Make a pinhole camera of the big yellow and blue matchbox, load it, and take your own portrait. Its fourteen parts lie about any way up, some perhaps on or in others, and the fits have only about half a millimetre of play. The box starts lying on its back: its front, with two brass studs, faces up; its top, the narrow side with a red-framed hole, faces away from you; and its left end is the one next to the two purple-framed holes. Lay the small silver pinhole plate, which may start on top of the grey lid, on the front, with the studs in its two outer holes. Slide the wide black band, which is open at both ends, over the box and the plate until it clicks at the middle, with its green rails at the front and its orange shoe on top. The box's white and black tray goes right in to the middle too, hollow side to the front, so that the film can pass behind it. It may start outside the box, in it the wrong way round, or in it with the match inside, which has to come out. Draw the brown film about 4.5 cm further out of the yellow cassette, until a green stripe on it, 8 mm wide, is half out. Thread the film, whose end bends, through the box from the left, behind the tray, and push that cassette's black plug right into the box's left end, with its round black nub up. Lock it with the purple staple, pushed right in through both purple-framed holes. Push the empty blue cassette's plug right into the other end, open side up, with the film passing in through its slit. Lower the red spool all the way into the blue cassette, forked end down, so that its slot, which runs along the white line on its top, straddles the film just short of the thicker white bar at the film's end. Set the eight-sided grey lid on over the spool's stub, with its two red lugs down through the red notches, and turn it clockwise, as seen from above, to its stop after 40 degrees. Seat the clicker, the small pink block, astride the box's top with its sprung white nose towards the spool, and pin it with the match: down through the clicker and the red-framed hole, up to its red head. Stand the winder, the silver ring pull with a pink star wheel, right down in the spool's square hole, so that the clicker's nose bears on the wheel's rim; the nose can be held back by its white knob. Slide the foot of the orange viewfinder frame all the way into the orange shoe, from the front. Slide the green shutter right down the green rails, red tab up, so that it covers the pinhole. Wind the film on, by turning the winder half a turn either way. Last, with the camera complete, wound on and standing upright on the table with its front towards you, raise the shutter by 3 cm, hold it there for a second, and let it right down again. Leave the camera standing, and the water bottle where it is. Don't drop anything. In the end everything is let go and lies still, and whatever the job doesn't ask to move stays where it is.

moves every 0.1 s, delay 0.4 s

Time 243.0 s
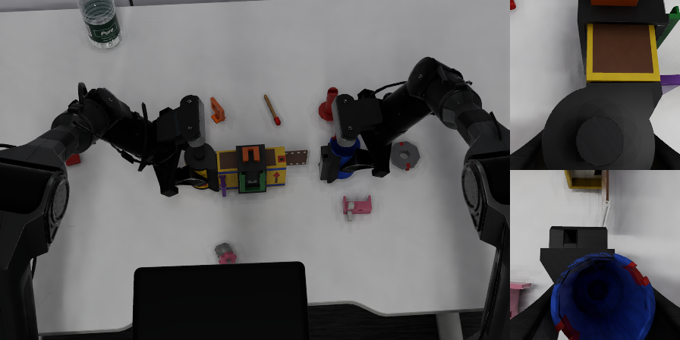C563 R535773392451587496490499600048 L479776388561579504506500400049

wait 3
R497502500
R495504501
R493505501
R493504501
R495503502
R495501501
R496501501
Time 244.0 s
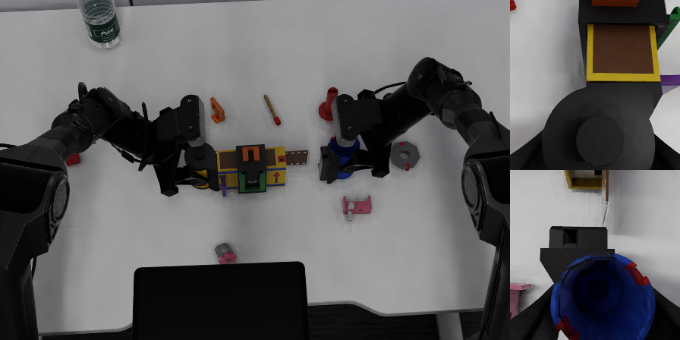C563 R534774391451587496491500600048 L479776388561579503506500400049

R496501501
R497501501
R497501501
R498501501
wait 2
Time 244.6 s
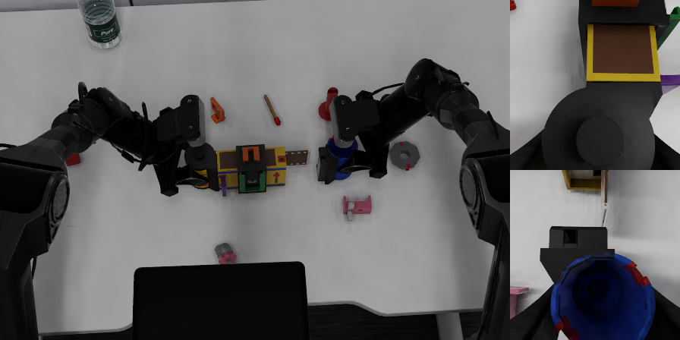C563 R533774392450587496491499600048 L479776388561579503506500400049

hold
R497500500
R494500501499499501490
R492500501
R491500501
R491500500
R491500500
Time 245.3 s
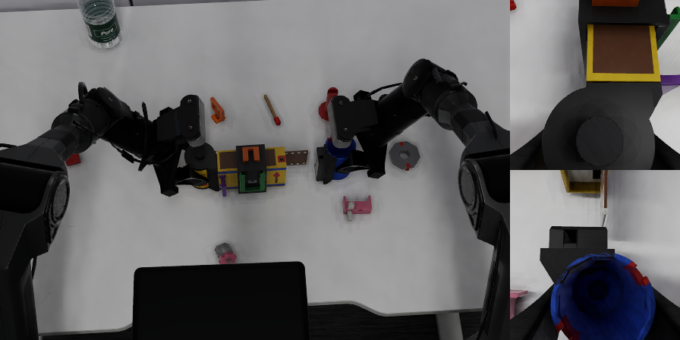C563 R532774392450587496490499599048 L479776388561579503506500400049

R491500501
R491500501
R491500501
R491500501
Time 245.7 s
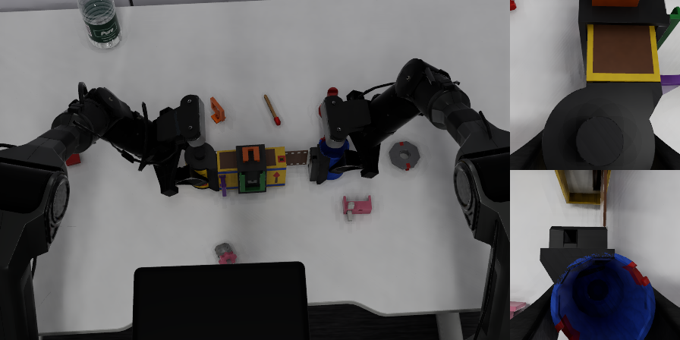C563 R530774392450586495489499599048 L479776388561579503506500400049

R494500502
R497500502
R499500502
hold
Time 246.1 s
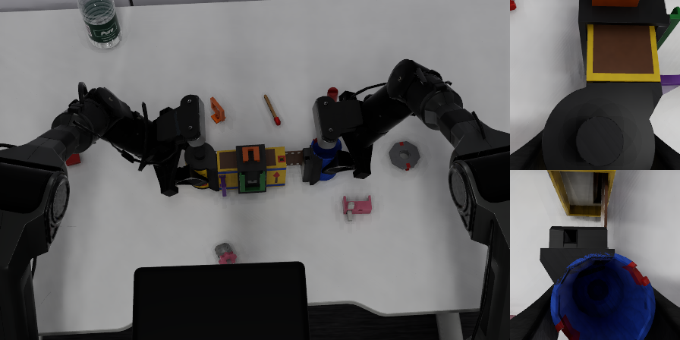C563 R527774391450587495489499599048 L479776388561579503506500400049

hold
hold
hold
hold
hold
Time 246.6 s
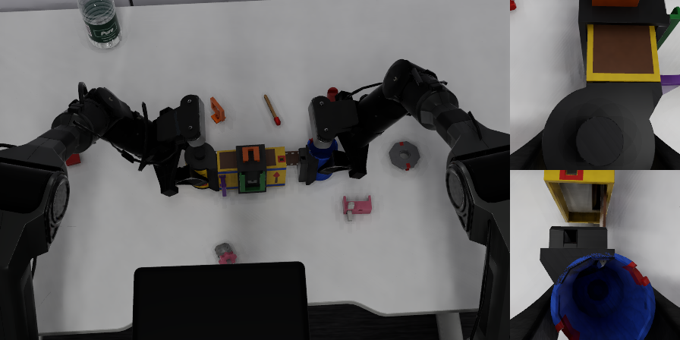C563 R526774391450586495489499599048 L479776388561579503506500400049

hold
R497500499
R494500499
R492500499
R491500498
R490500498
R490500498
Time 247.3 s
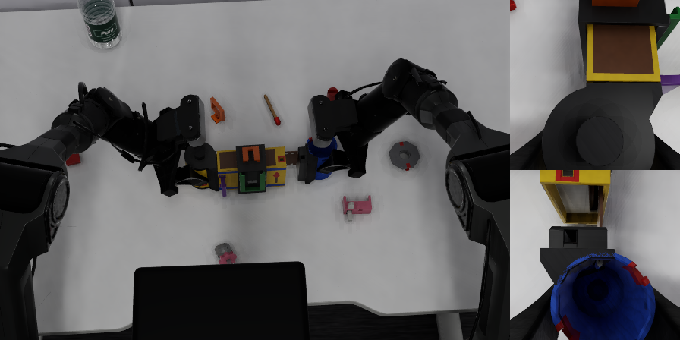C563 R525774392450586495490500599048 L479776388561579503506500400049

R492500499
R496500499
R498500499
hold
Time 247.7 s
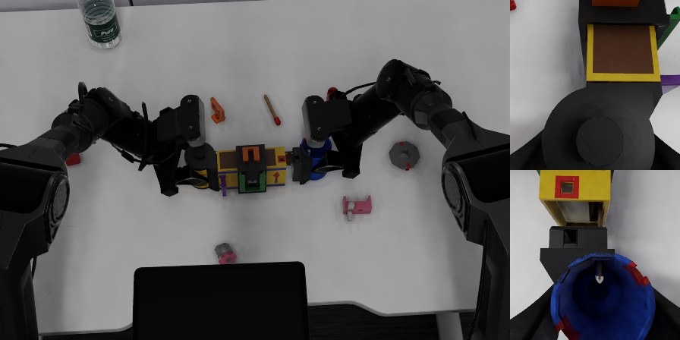C563 R523774391450586495490500599048 L479776388561579503506500400049

hold
R496500499
R494500498501500500490
R492500498
R492501498
R492500497
R491500498
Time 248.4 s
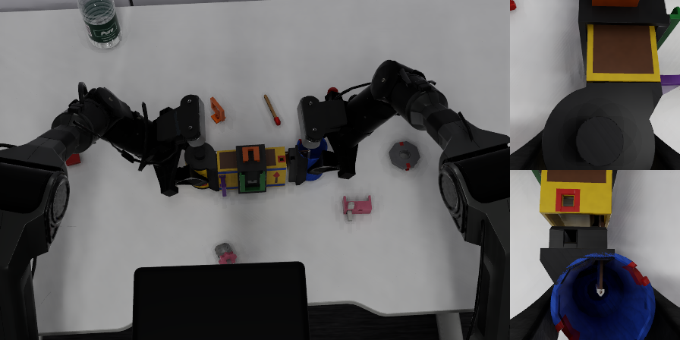C563 R521774391450586495490500599048 L479776388561579503506500400049

R493500498
R492500498
R491500499
R492500499
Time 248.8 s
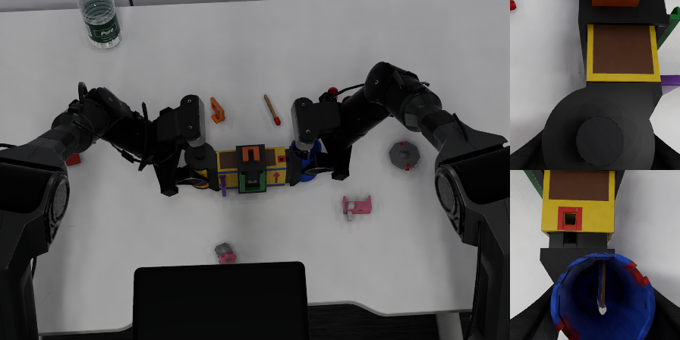C563 R519774391450586496490499599048 L479776388561579503506500400049

R494500499
R495500498
R495500498
R495500498
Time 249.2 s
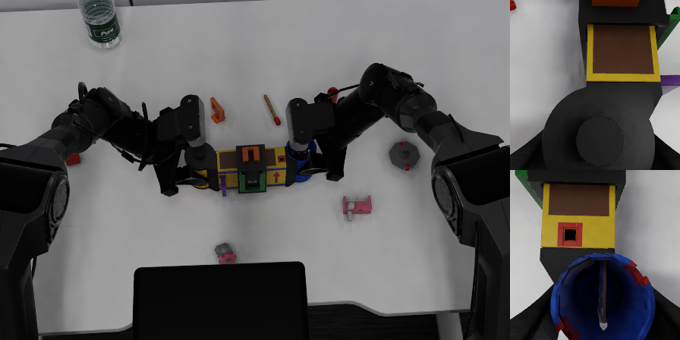C563 R517774391450587496490499600048 L479776388561579503506500400049

R495500498
R495500498
R495500498
R496500498
R496500498
R496500498
R497500499
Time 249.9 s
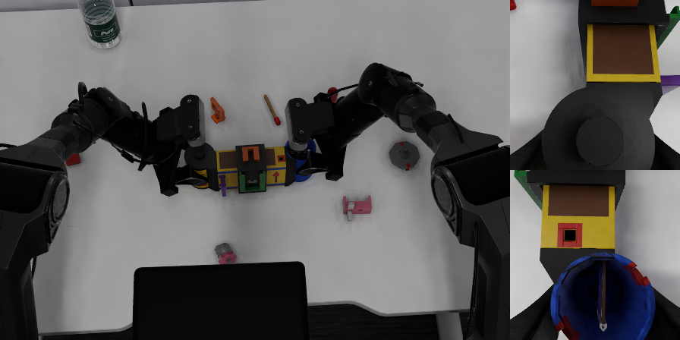C563 R517774391450587496490499600048 L479776388561579503506500400049

R497500498
R497500498
R497500498
R497500498
R497500499
R497500498
R499500499
R501501499
R501500499500500501514
R500500499500500501509
R501500499500500501505
R508499502
R511499504
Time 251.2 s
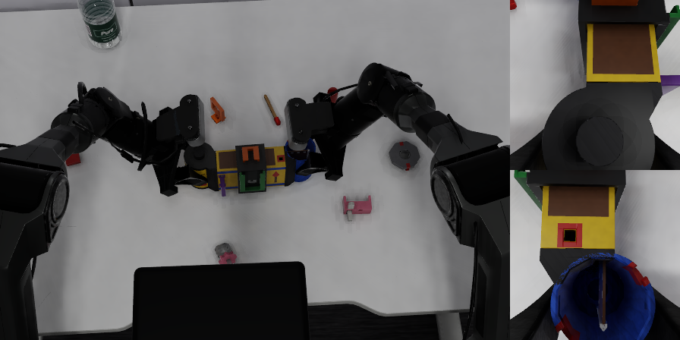C563 R517775391450587496490499600050 L479776388561579503506500400049

R511499504
R513489503
R513479502
R514472501
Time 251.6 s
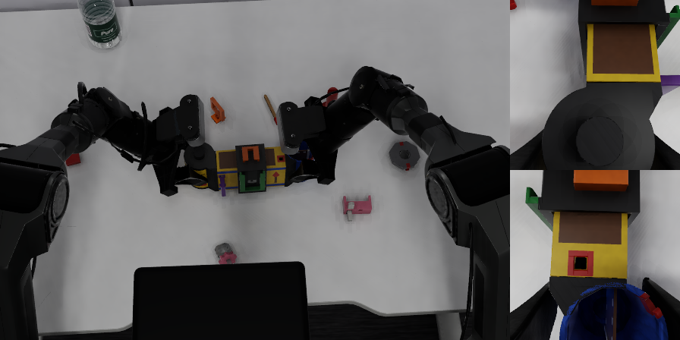C563 R514775389450586495489500599058 L479776388561579503506500400049

R515469498
R511477499
R506486499
R503493499
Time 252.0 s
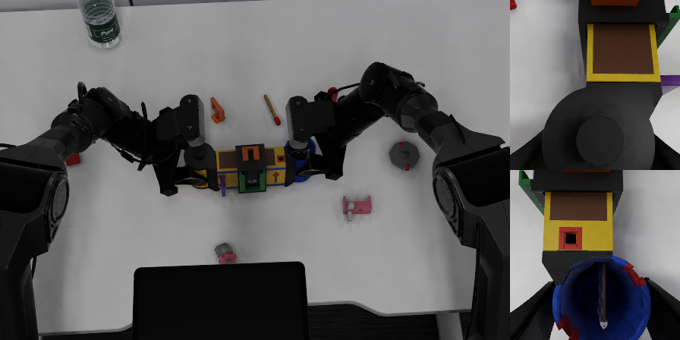C563 R517772391449586496491499600058 L479776388561579503506500400049

R502495499
R502495499
R502495500
R502496500
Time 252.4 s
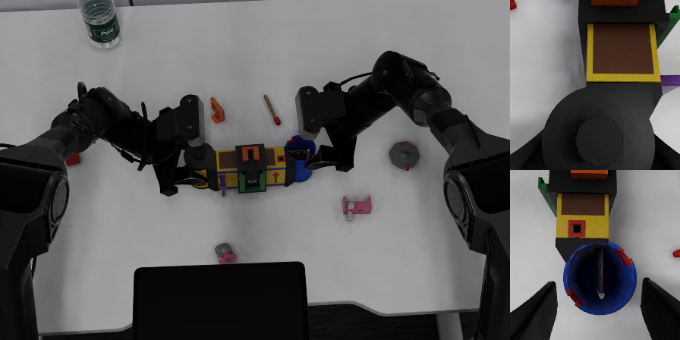C563 R520767391449586496491499600058 L479776388561579503506500400049

R501497500
hold
hold
hold
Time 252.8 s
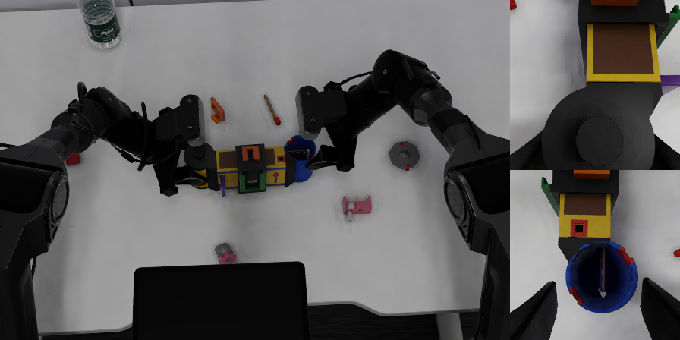C563 R520766390449586496490499600058 L479776388561579503506500400049

hold
L500500500500500500514
L500500500500500500510
L500500500500500500506
L498499500
